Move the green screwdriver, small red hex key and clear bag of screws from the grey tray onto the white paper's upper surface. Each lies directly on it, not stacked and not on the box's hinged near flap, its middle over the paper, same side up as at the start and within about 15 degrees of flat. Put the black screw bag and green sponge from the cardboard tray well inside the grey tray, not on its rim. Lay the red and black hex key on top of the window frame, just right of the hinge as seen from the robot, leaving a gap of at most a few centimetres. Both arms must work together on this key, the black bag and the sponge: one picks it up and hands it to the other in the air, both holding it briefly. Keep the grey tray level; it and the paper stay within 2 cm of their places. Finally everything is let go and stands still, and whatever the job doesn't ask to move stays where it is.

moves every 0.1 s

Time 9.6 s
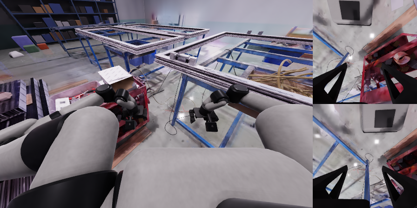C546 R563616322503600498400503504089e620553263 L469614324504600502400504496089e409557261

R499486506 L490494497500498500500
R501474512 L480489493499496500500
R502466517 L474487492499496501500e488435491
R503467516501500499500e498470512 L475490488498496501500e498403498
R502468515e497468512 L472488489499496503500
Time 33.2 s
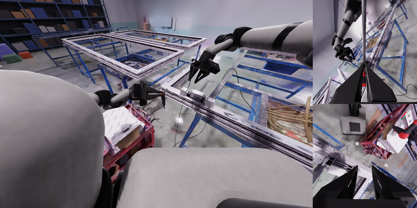C547 R546570357461590481408462507036e586514296 L509563325600500501501571430006e414529268

R476522472485509526500e531522491
R475517471485510526500e531522488
R475511471485511527500e530522485
R477505472485512527500e529521482
R481501475486513526500e527519480
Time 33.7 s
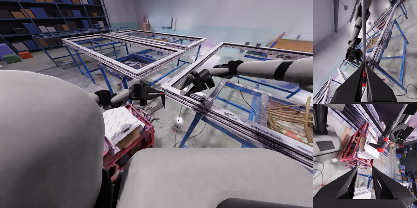C547 R532575342421554472439429536036e601525289 L509563325600500501501571430006e414529268

R484497477486514524500e524516479
R487493481487515523500e522513478
R489490484488515521500e519511478
R493489487489514518500e516509479
R495490490490513516500e513506481
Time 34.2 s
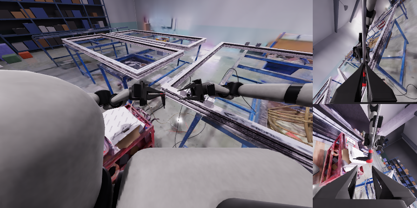C547 R525571333402514486480424562036e611531280 L509563325600500501501571430006e414529268

R498490493492512513500e510504484
R499492494493509510500e508503487
R500493497495507508500e506501490
R500496499497505505500e503500494
R500498499499502501500e502499497
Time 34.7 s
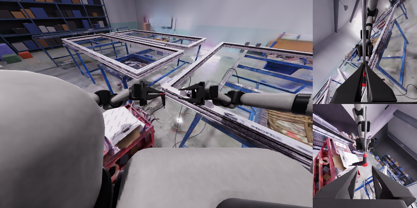C547 R524567330400499498499428570036e614533275 L509563325600500501501571430006e414529268

hold
hold
hold
hold
R486501502e498504506
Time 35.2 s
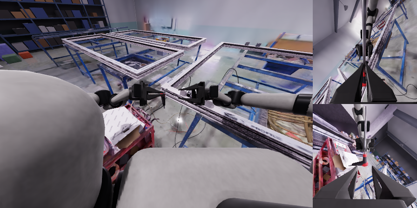C547 R524568331400500499499429570036e614533275 L509563325600500501501571430006e414529268

R457504504499500500500e492512518
R434502501e486518528
R440497495500498502500e486516525
R471496495e493507512
R494499499
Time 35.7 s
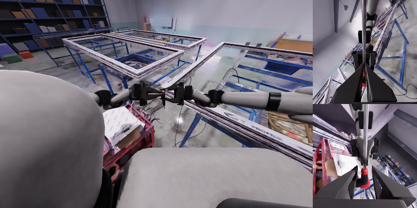C547 R503568331400499498499429570036e610539283 L508563325600500501501571430006e414529268

hold
hold
hold
R500500500500500500464
R500500500500500500464
R500500500500500500479
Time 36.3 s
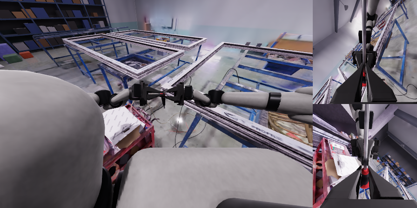C547 R503568331400499498499429570016e610539283 L508563325600500501501571430006e414529268

R500500500500501500485
R501500500500501500485
R500500500500500500485
hold
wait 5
L500499500500500500523
